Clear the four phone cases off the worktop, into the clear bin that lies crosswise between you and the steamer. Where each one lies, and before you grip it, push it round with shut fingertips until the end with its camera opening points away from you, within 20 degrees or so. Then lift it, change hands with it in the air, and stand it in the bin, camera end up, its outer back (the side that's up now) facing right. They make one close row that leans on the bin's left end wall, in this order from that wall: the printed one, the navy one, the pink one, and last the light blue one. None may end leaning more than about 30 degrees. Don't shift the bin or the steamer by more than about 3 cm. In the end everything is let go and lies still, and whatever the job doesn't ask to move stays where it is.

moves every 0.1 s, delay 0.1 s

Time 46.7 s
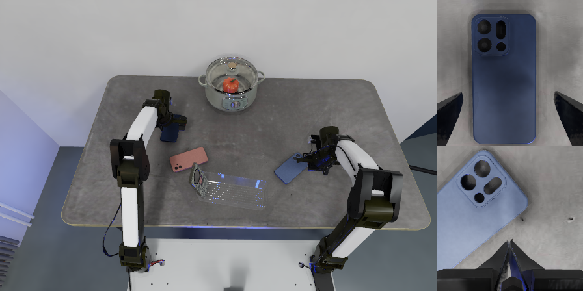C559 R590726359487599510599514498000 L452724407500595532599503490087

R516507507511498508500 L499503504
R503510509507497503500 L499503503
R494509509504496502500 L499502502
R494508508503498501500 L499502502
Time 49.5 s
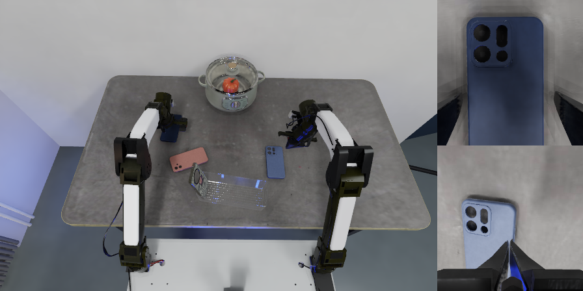C559 R569720381471596497596529498000 L452730410500595532599503490087

R496497501
R496498502
R496498502
R496498502
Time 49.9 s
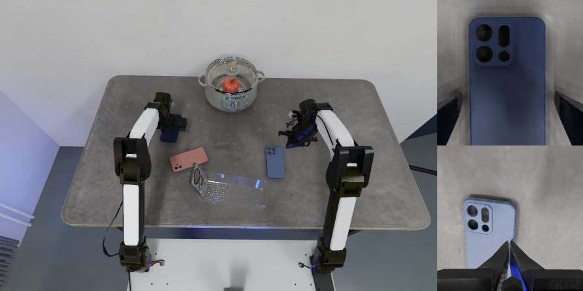C559 R568719381470595497596530498000 L452731410500595532599503490087

R497499501
R498499501
hold
hold
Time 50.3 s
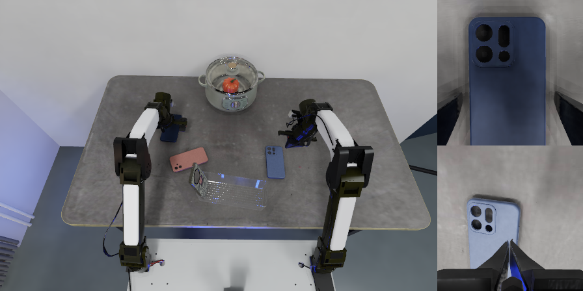C559 R568719381469595498595531498000 L452731410500595532599503490087

hold
hold
R496494501501500502540 L500500500500500500460
R492488501502499503540 L500500501500500500460
R489483501503499504540 L500500500500500500460
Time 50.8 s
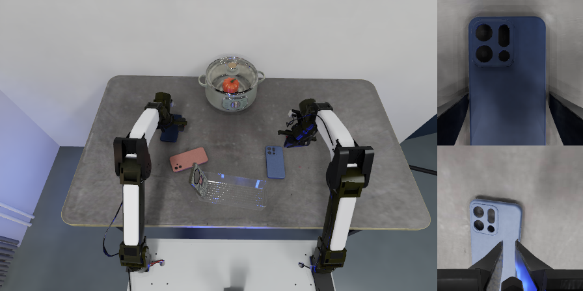C559 R566717382467595499595533499030 L452731410500595532599503490071

R489483499502500505540 L500500500500501500460
R489483499502500505540 L502485499501501500460
R488482499502500505530 L504470498502500501460
R491487499501500504514 L504471499
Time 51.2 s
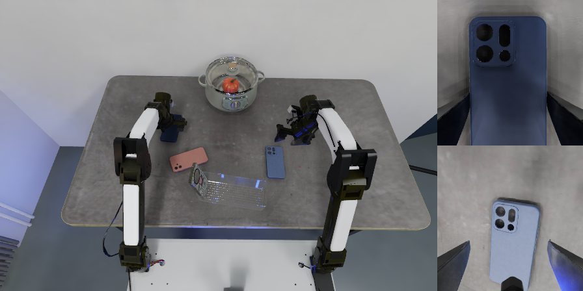C559 R562710382462592503592538502084 L452728410500595531599503489071

R492488499500501504500 L514472496507501504490
R491487499500501504500 L522478490510501507490
R491486500501500503500 L526477492512501507490
R490485500502500504500 L527475495515501507490
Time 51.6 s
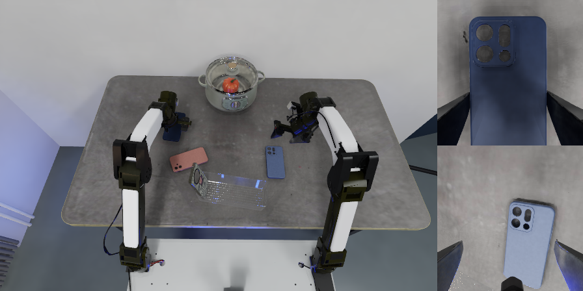C559 R559704382457590505590542503088 L461721406496592540598511486071

R490485499502500504500 L526477492516500508490
R491487499501501504500 L520480495514499507490
R490486500501500504500 L525478495514500506490
R489484500501500505500 L526477492515500507490
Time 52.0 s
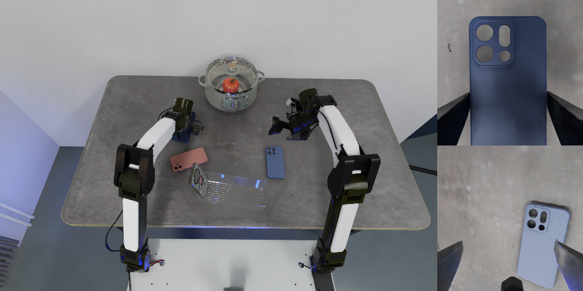C559 R555699382453588507588547504088 L470717401489584553597522486071

R491486500501500504500 L520479494514499507490
R491486499501500504500 L523478494515500507490
R490485499502501504500 L525478492516500508490
R491486499502501504500 L519479494514500506490
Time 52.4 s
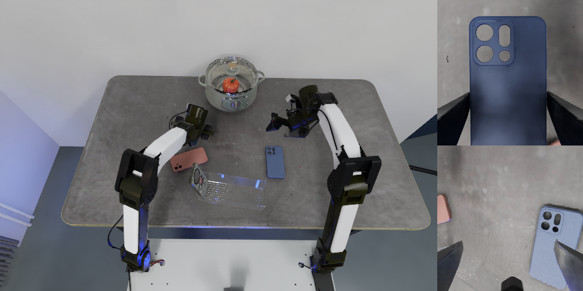C559 R551693382449585509586551506088 L480713397482573566593534488071

R490485501502500504500 L523477494515501506490
R489484502502500505500 L524476492516500508490
R491488501501500504500 L521478493514499507490
R491488500501500504500 L523477492514500506490
